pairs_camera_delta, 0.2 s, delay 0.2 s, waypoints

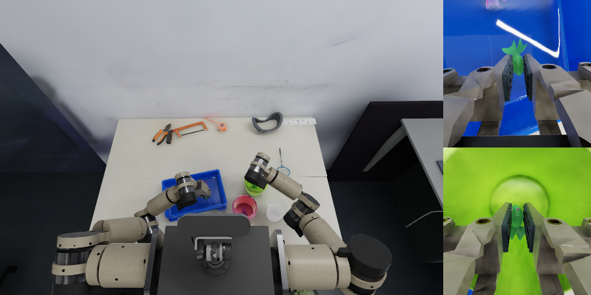R 173 181 1277, 3 45 89, 90 37 -21, 12. L -77 238 1231, 23 40 88, 97 -11 -20, 11. Camera 1241, -2 -52 -85

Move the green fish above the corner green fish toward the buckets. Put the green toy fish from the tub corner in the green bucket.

R: position x=+1 y=+6 z=+10 rotation rx=+0.3 ry=+0.3 rz=+0.1 grip=+8 | L: position x=+2 y=+6 z=+11 rotation rx=-0.2 ry=-0.1 rz=-0.5 grip=+18
